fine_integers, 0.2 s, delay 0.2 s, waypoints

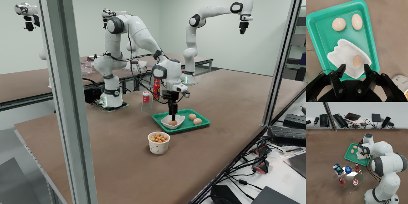R 550 75 66, 1 0 -100, 81 -59 1, 64. Camera 1285 -834 614, -66 66 -36, 71 71 1
54983,7472,6586,27945,14238,120,6427

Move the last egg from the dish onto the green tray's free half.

55640,7510,6175,28069,14104,7,6439
